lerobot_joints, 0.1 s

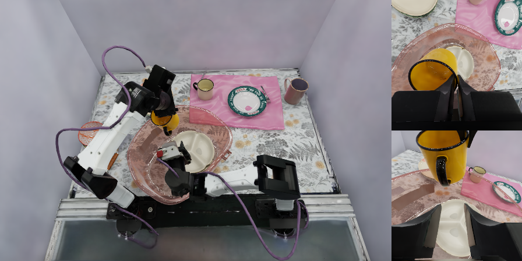R joints 85 106 65 37 75 -8, 196 109 206, 98 18 0, 17 -96 21, 41. L joints -35 88 105 -73 -12 -40, 292 118 289, 59 -14 -79, 9 -97 24, 5. Camera -183 16 952, 51 2 -86, 0 -100 -3
{"right_j1.pos": 85.4, "right_j2.pos": 105.8, "right_j3.pos": 64.6, "right_j4.pos": 37.3, "right_j5.pos": 75.4, "right_j6.pos": -8.3, "right_grip.pos": 45, "left_j1.pos": -35.1, "left_j2.pos": 87.9, "left_j3.pos": 105.5, "left_j4.pos": -72.5, "left_j5.pos": -12.4, "left_j6.pos": -40.5, "left_grip.pos": 5}

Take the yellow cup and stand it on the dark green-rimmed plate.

{"right_j1.pos": 86.5, "right_j2.pos": 110.0, "right_j3.pos": 68.9, "right_j4.pos": 43.8, "right_j5.pos": 78.0, "right_j6.pos": -15.3, "right_grip.pos": 46, "left_j1.pos": -35.0, "left_j2.pos": 88.2, "left_j3.pos": 103.6, "left_j4.pos": -72.1, "left_j5.pos": -15.8, "left_j6.pos": -41.1, "left_grip.pos": 0}
